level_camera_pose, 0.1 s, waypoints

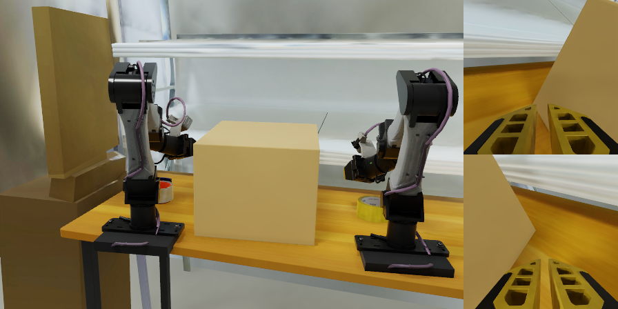R 351 361 1219, -43 51 74, 90 23 37, 8. L -108 312 1316, 73 33 60, 68 -33 -65, 11. Camera 461, 0 24 97, 100 -1 0
R588590555457551574590523537008 L473578579573533560568467435011

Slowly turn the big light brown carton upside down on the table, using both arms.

R581586559444534575583523552003 L478578579582520553557473422006
